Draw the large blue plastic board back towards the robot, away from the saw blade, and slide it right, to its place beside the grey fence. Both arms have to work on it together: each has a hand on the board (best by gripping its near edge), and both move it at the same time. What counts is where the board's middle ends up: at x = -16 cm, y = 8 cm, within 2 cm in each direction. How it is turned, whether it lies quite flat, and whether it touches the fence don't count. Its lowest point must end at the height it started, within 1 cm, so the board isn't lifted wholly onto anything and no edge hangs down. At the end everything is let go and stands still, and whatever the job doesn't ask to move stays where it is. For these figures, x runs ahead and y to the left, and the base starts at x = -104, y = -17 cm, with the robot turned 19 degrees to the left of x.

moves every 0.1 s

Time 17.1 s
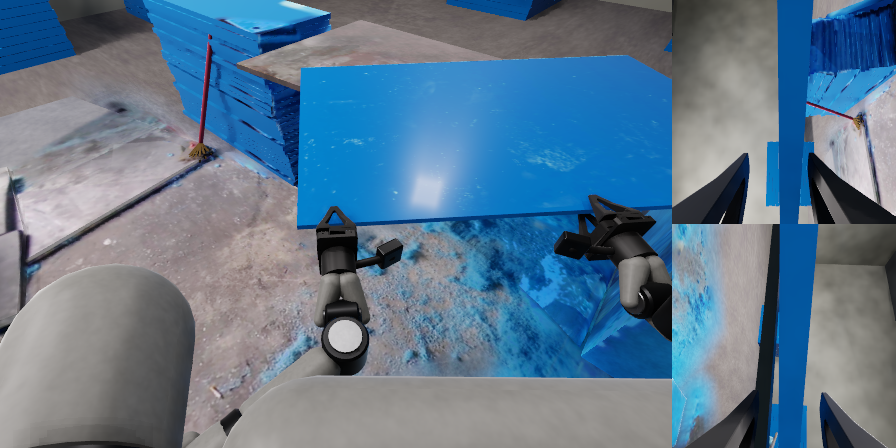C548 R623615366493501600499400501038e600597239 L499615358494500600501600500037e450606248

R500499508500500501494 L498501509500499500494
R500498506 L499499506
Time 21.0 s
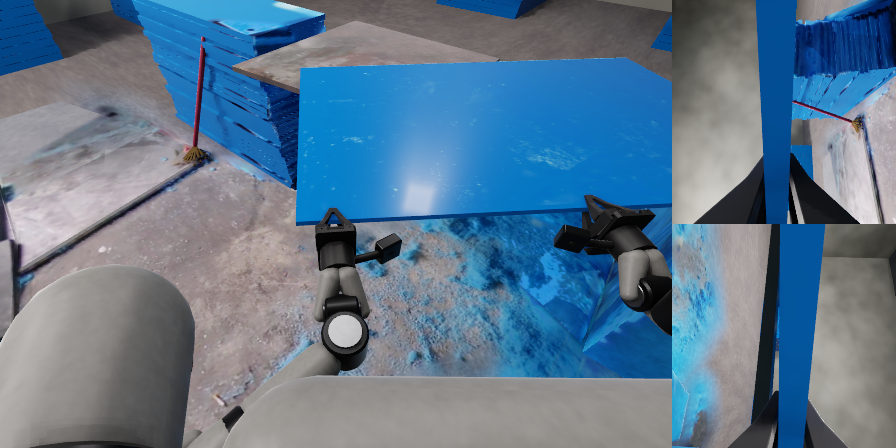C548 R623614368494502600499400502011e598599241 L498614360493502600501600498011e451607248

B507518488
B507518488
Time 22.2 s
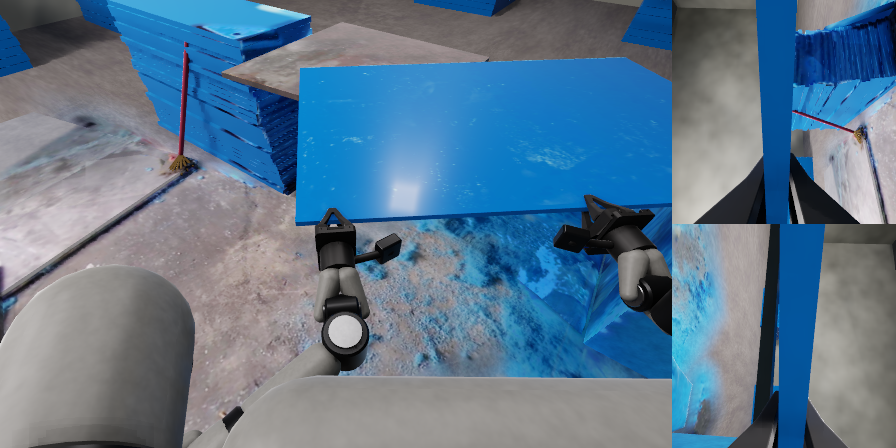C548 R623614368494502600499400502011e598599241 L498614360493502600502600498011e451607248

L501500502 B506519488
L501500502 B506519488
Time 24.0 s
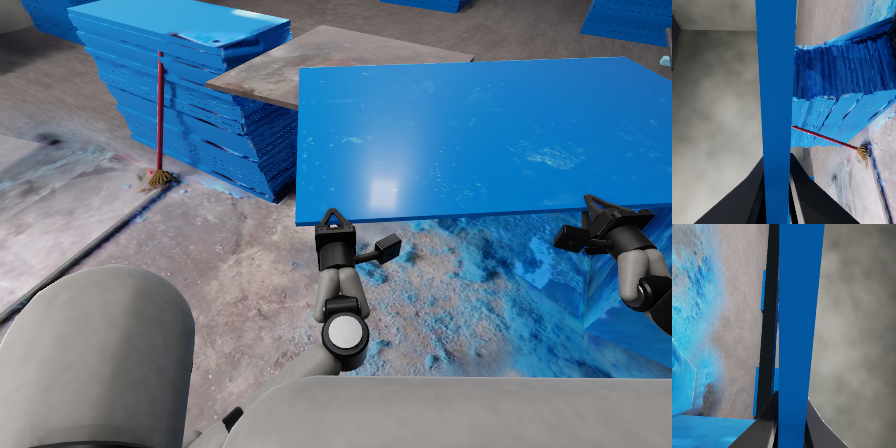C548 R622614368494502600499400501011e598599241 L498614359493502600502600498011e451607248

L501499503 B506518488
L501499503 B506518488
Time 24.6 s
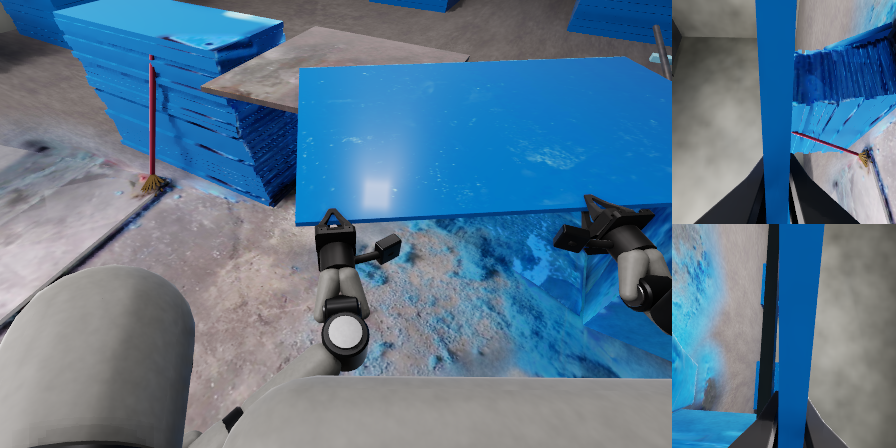C548 R622614368494501600499400501011e598599241 L498614359493502600502600498011e451607248

L501499502 B506518488
L501499502 B506518488
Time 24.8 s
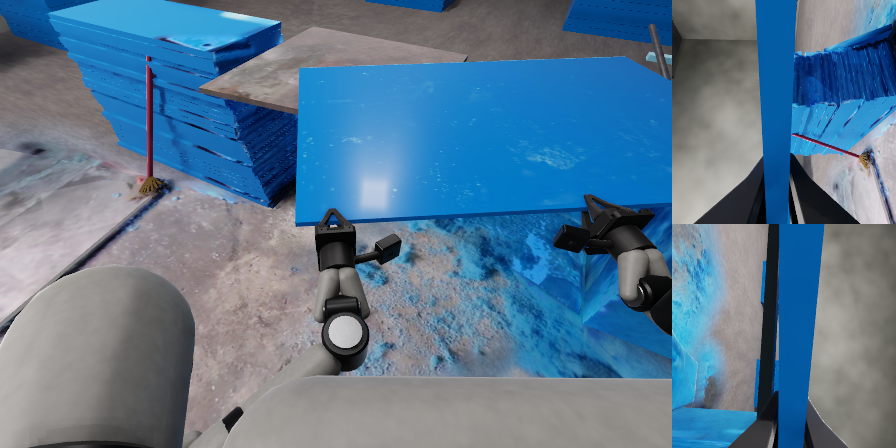C548 R622613368494501600499400501011e598599241 L498614359493502600502600498011e451607248

L501499503 B506518488
L501499503 B506519488
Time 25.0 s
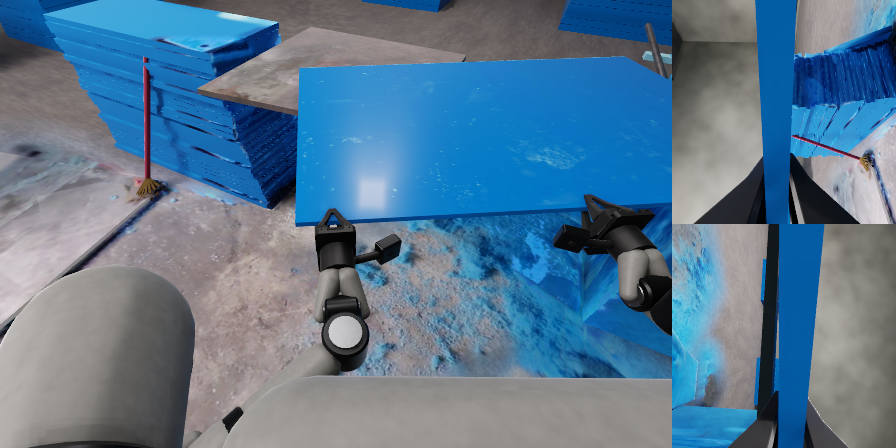C548 R622613368494501600499400501011e598599241 L498614359493502600502600498011e451607247

L501499503 B506519488
L501499503 B506519488
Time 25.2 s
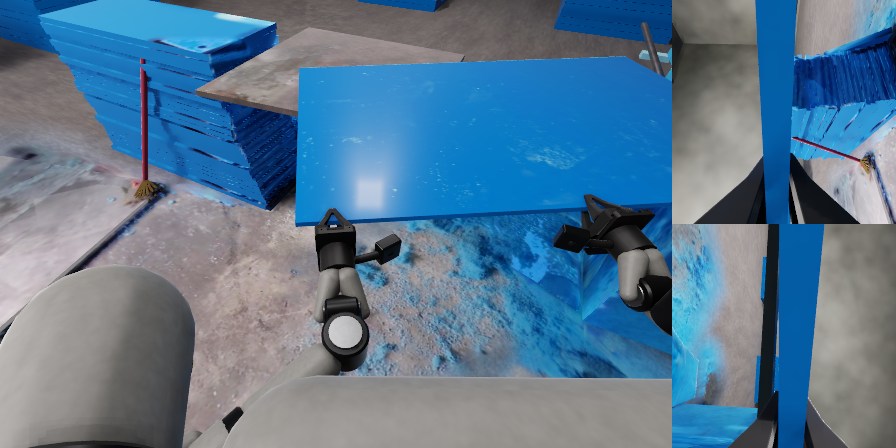C548 R622613368494501600499400501011e598599241 L498614359493502600502600498011e451607247

L501499503 B506519488
L501499503 B506518488
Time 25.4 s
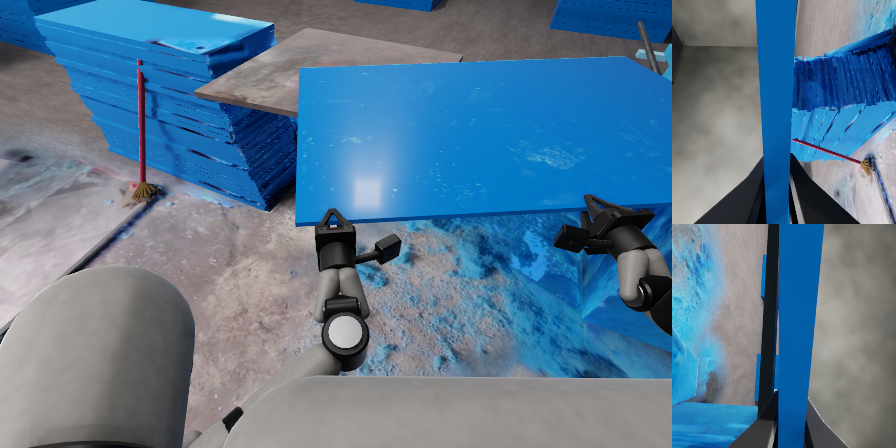C548 R622613368494501600499400501011e598599241 L498614359493502600502600498011e451607247

L501499503 B506518488
L501499503 B506518488
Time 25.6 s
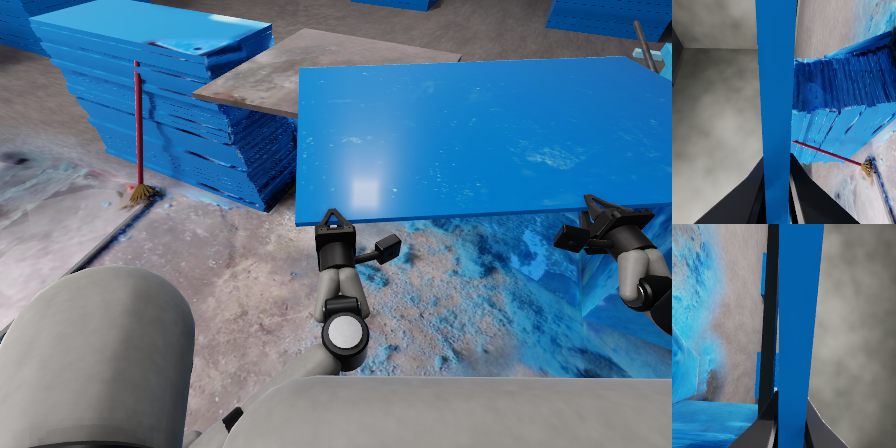C548 R622613368494501600499400501011e598599241 L498614359493502600502600498011e451607247

L501499503 B506519488
L501499503 B506519488
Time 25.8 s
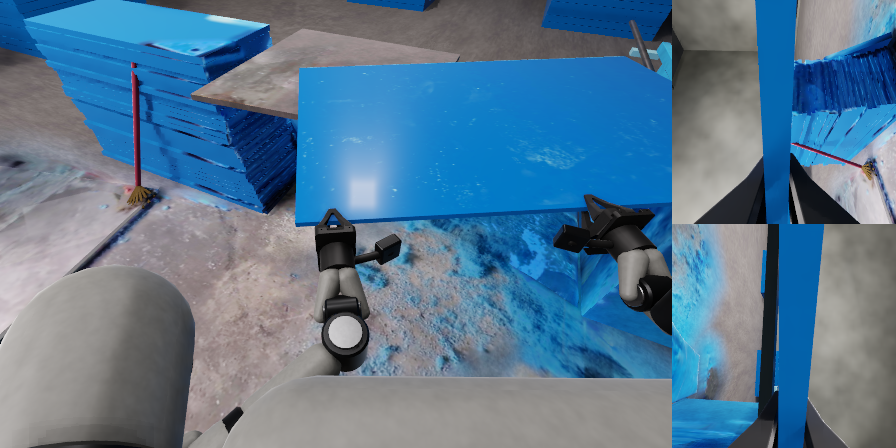C548 R622613368494501600499400501011e598599241 L498614359493502600502600498011e451607247

L501499503 B506519488
L501499503 B506519488
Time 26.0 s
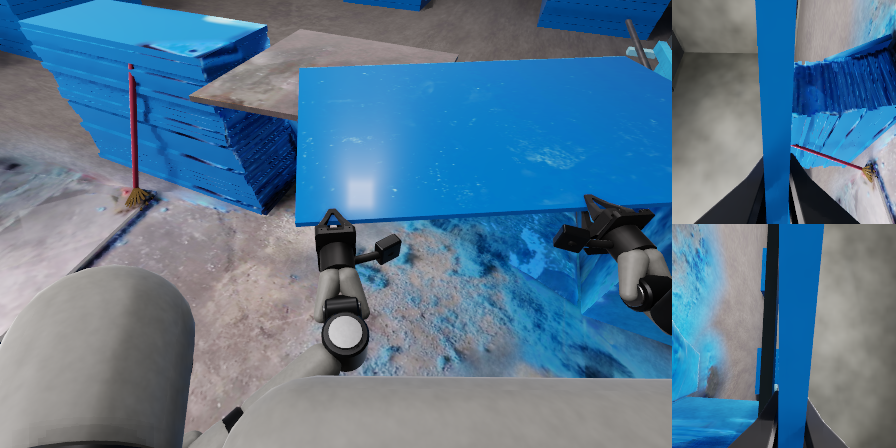C548 R622613368494501600499400501011e598599241 L498614359493502600502600498011e451607247

L501499503 B506518488
L501499503 B506518488
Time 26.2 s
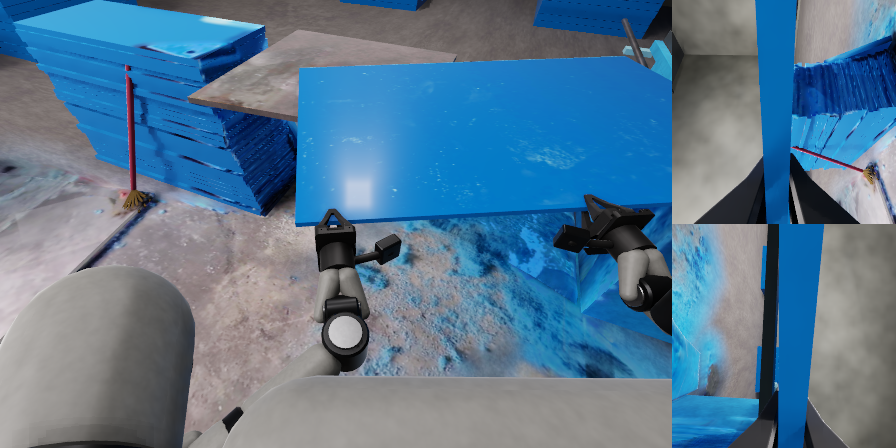C548 R622613368494501600499400501011e598599241 L498614359493502600502600498011e451607247

L501499503 B506518488
L501499503 B506518488
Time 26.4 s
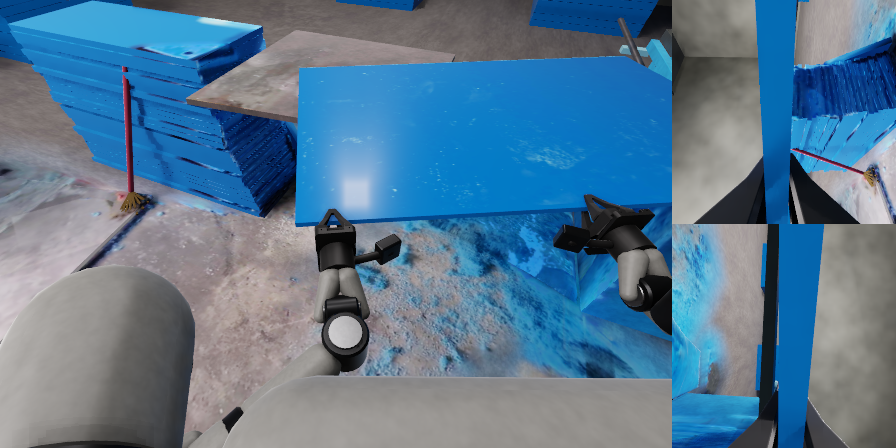C548 R622613368494501600499400501011e598599241 L498614359493502600502600498011e451607247

L501499503 B506519488
L501499503 B506519488
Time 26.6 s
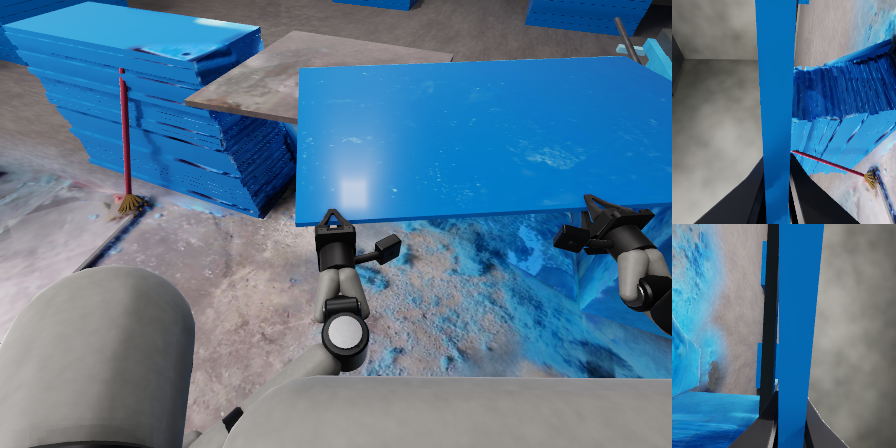C548 R622613368494501600499400501011e598599241 L498614359493502600502600498011e451607247

L501498503 B506519488
L501498503 B505519488
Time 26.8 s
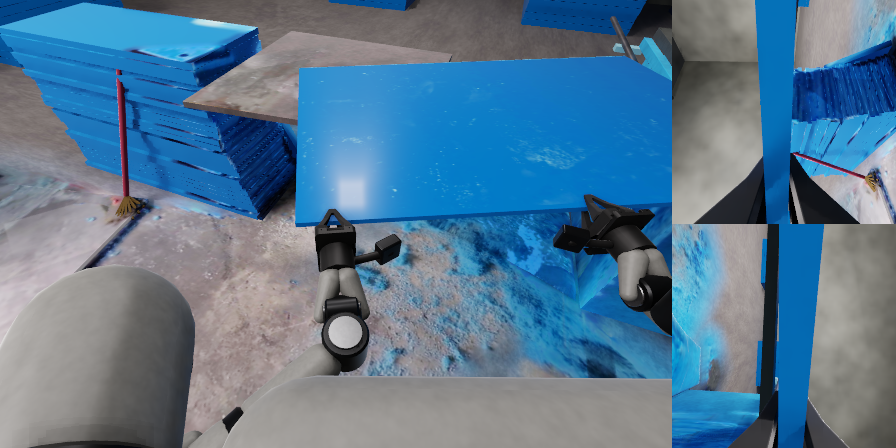C548 R622613368494501600499400501011e598599241 L498614359493502600502600498011e451607247

L501498503 B505518488
L501498503 B505518488
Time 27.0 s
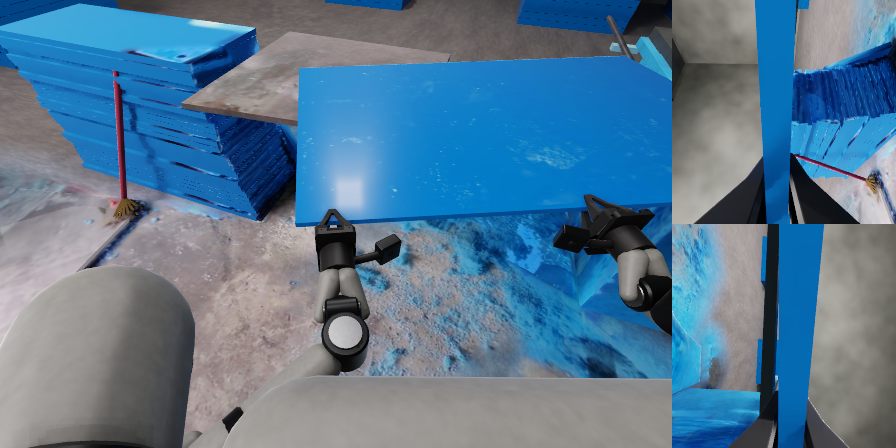C548 R622613368494501600499400501011e598599241 L498614359493502600502600498011e451607247

L501498503 B506518488
L501498503 B506518488
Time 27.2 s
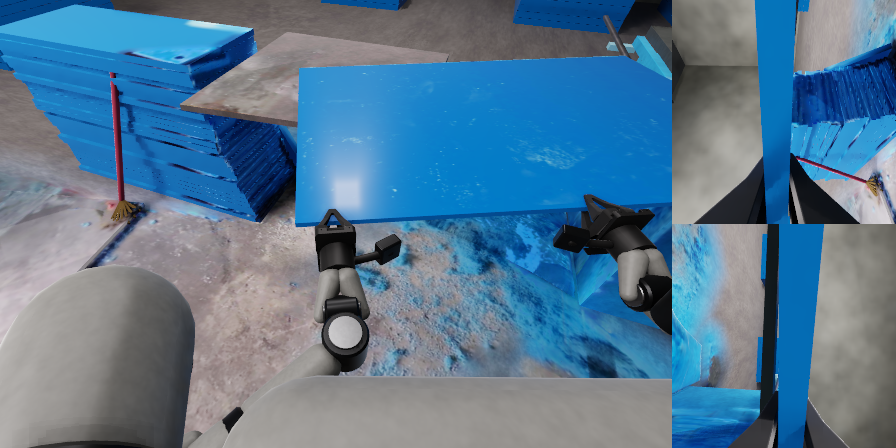C548 R622613368494501600499400501011e598599241 L498614359493502600502600498011e451607247

L501498503 B506519488
L501498503 B506519488
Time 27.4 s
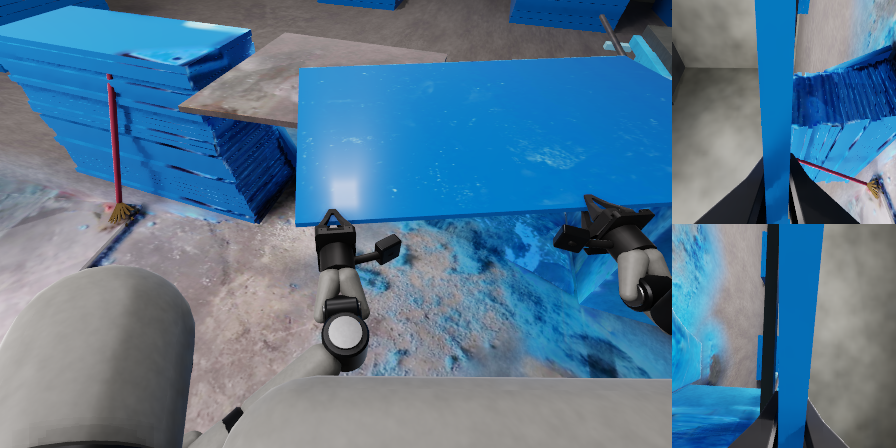C548 R622613368494501600499400501011e598599241 L498614359493502600502600498011e451607247

L501498503 B504514491
L501498503 B502509494
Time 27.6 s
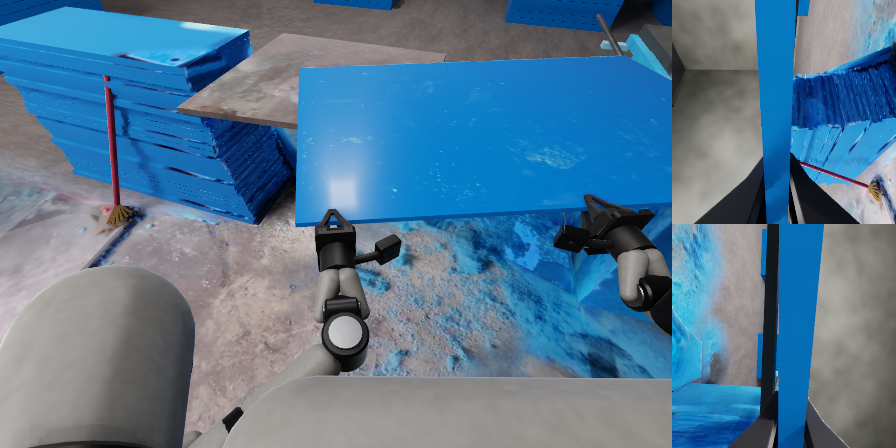C548 R622613368494501600499400501011e598599241 L498614359493502600502600498011e451607247

L501498503
L501498503
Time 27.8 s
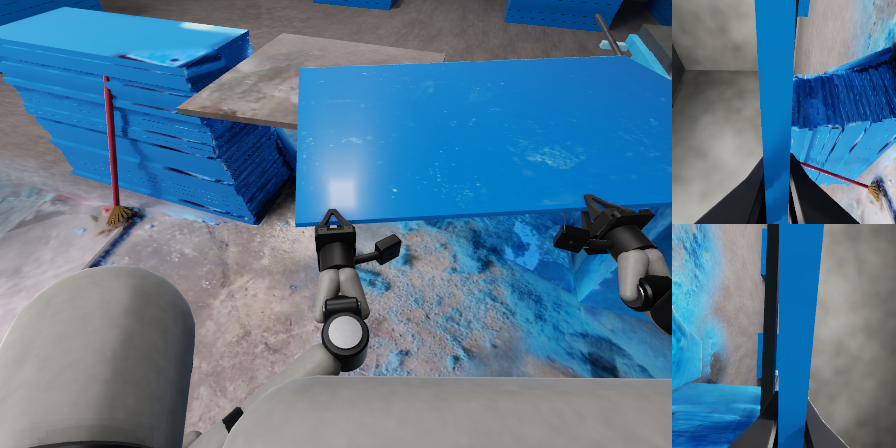C548 R622613368494501600499400501011e598599241 L498614359493502600502600498011e451607247

L501498503
L501498503
R499500500 L499499506501502501490
R497500500499502500490 L496499509
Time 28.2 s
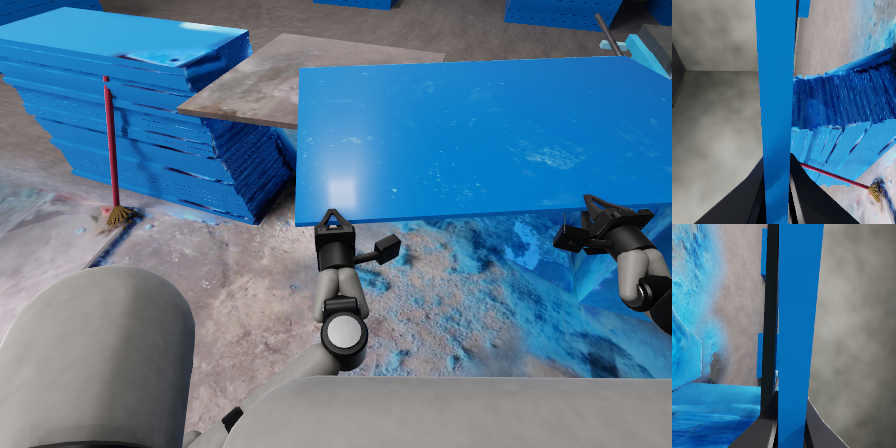C548 R622614368494502600499400502011e598599241 L498614360493502600502600498011e451606248

R494499499500503500490 L493498513500504501490
R492499499500504500490 L491498515500504501490
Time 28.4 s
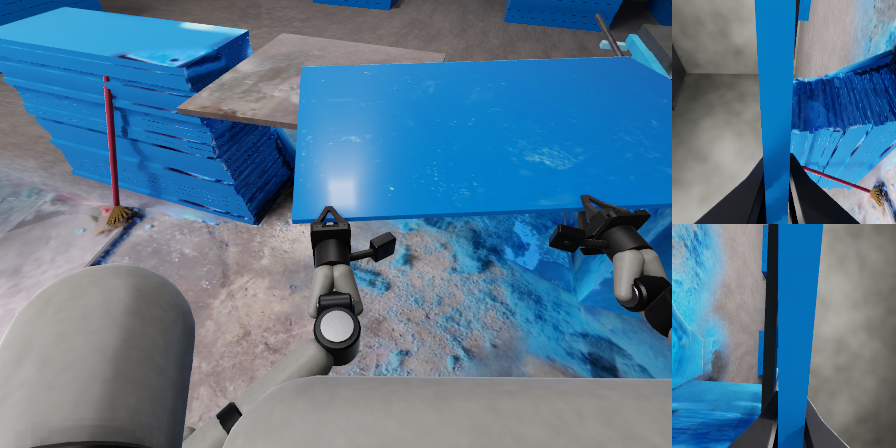C548 R620614368496502600499400502011e596600240 L496615362495502600502600498011e450606248

R490499498500505500490e483512494 L488498519500505501490
R488499498500505500490e480513494 L487498521500505501490
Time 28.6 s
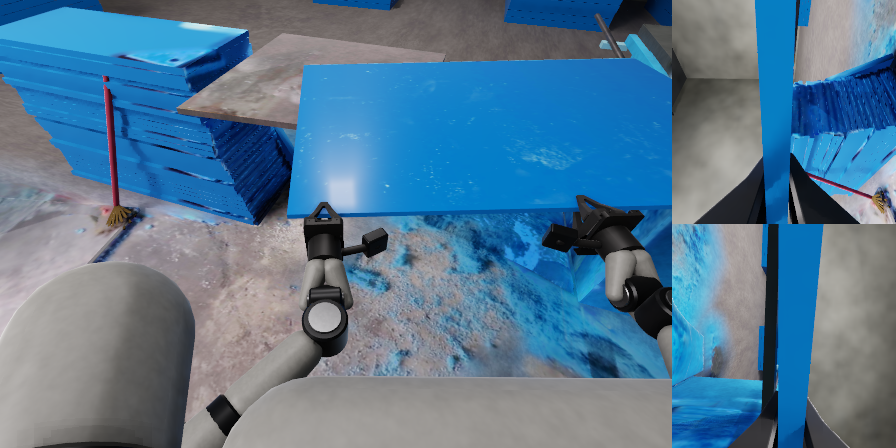C548 R619614368498502600499400502011e594602239 L494615364497502600502600498011e448605249

R488499498500506500490 L487499523500506501490
R488499498500506500490 L487499524501507501490
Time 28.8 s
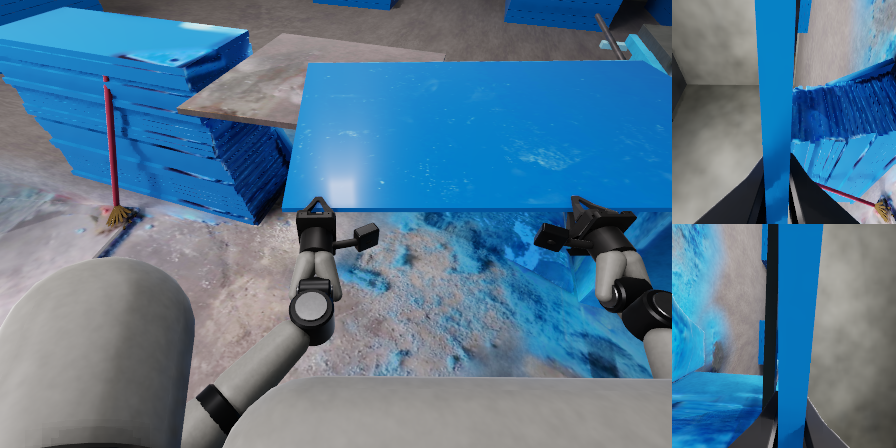C548 R615614367502502600499400502011e590605237 L491615370502502600502600498011e446604251

R485499499500506500490 L487498526501507501490
R486499499500506500490 L487498526500506501490e497496511
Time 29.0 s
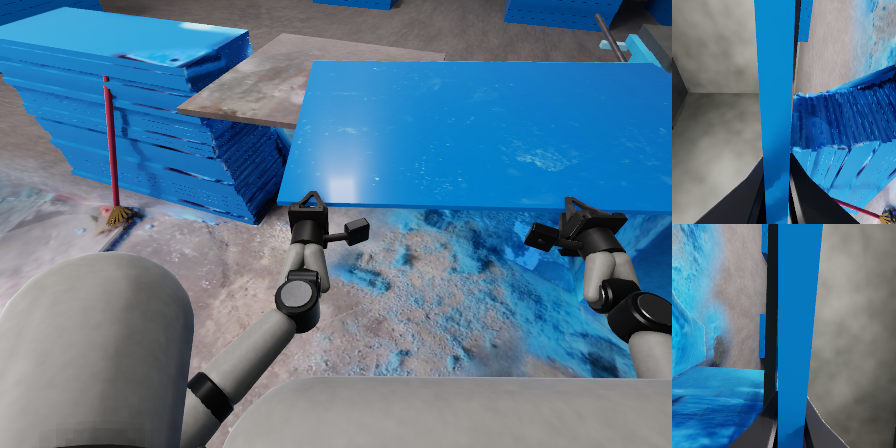C548 R612614367506502600499400502011e587606236 L488615374506501600501600499011e445603254

R486498499500506500490 L488497527500506501490e499497512
R487498499500506500490 L490498527500506500490
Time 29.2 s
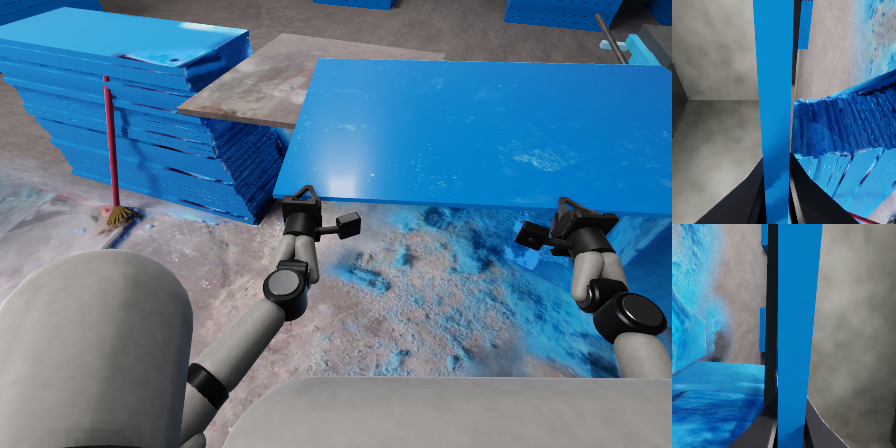C548 R610614367509502600499400502011e585607235 L486615378509501600501600499011e445603255

R488498498501507500490 L492498528500507500490
R489497498501507500490 L492497529500507500490
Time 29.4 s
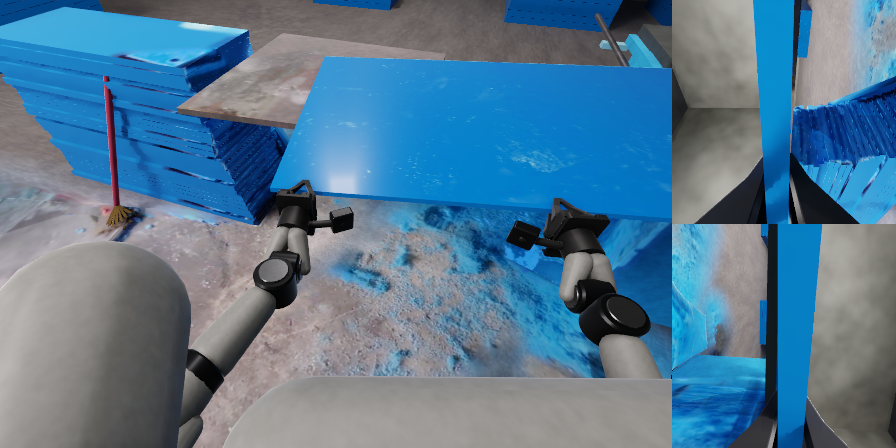C548 R607614366514502599499400502011e581609234 L484616384514501599501600498011e444601259

R490496499500507500490 L495496530500507500490
R492496499500507500490 L497495530500507501490e508494523
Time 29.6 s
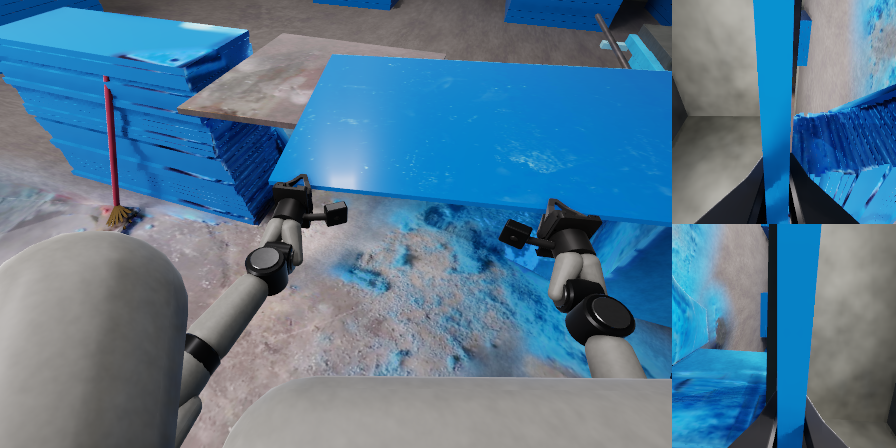C548 R605614366518502598499400502011e578610234 L483616389519501598501600498011e444600263

R494496498501507500490 L500495530500507501490e511494524
R496496498501507500490 L502496529500507500490
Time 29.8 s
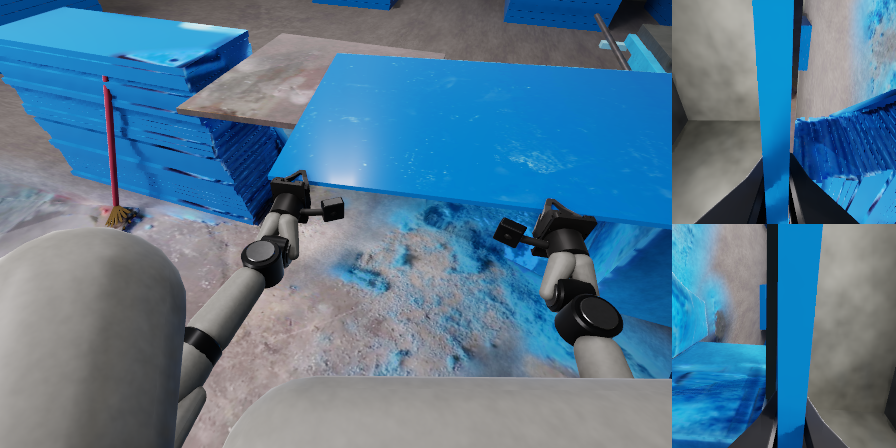C548 R604615365523502597499400503011e576611233 L483617392521501598501600499011e445600265

R500500500500500500490 L500500500500500500490 B500500500
R500500500500500500490 L500500500500500500490
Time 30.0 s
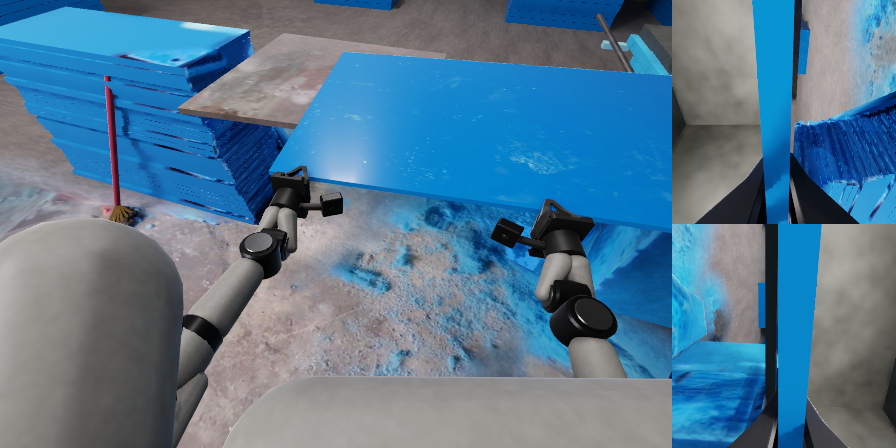C548 R604614365523501597499400502011e575611233 L483616393522501598501600499011e446599267

R505506499498502500490 L502505489
R500502500 L499504494
